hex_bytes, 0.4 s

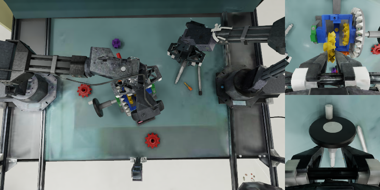R 209 751 278, 19 98 -8, 88 -20 -43, 39. L -8 586 129, 4 100 4, -93 5 -37, 13. Camera 797, 2 99 16, 100 -2 0

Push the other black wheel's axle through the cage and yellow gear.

7FE7F885E7F5805803598800800800800800800FFF
